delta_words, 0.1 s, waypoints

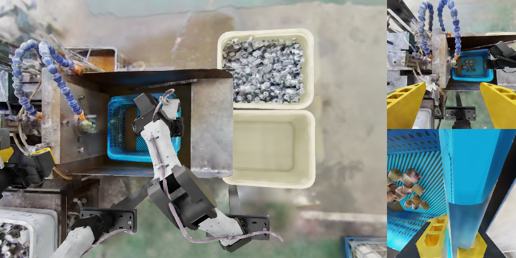R -184 881 -2, 7 99 -7, 100 -7 -2, 4. L -464 522 -56, -1 87 50, 100 2 -1, 94. Camera 1022, -13 99 0, 99 13 0

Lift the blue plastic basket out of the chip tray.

R left 3 up 29 away 11 tipaway 3 tipleft 2 close 4 L right 0
